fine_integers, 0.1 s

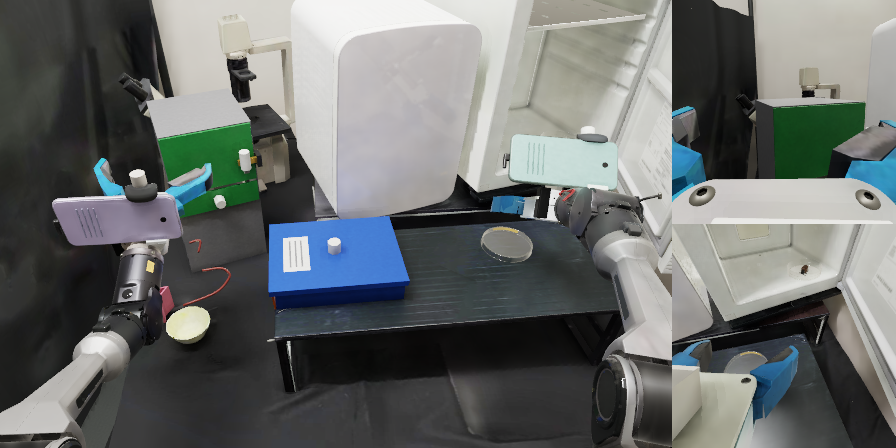R 433 -398 237, 81 -26 -52, -30 -95 2, 111. L 526 253 332, 96 -4 28, -4 -100 -2, 135. Camera -219 32 744, 79 -9 -61, -12 -99 -1
43332,-39767,23682,25778,-3797,14464,11128,52627,25254,33227,18689,-598,25033,13500

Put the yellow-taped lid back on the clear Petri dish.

40744,-36489,20421,26855,-3489,13596,11171,52625,25254,33235,18677,-598,25042,13500
